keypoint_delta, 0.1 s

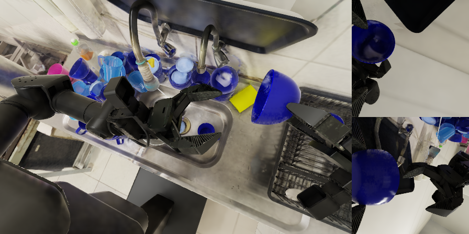R 136 319 116, -74 -15 66, -12 -93 -35, 88. L 55 306 88, 95 -30 0, -11 -35 -93, 94. Camera 866, -16 95 26, 99 16 0

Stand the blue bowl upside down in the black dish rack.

R504497500500486495502514505 L497498502500499495501501504
